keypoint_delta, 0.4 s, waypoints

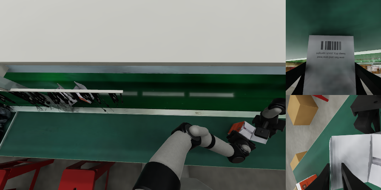R 608 635 49, 33 70 -63, -55 69 47, 17. L 544 745 56, 49 68 55, -74 0 67, 64. Camera 794, -4 91 41, 100 4 0

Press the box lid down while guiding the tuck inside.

R493521506514468486526470476 L500500500503500497497500503
